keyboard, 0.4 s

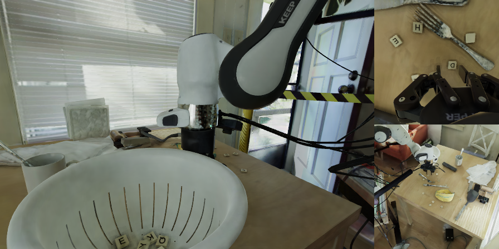R 30 260 385, 2 100 -1, 75 -2 -66, 44. Camera 291, 0 23 97, 100 -2 0

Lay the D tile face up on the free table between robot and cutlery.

> d2 f10 s1
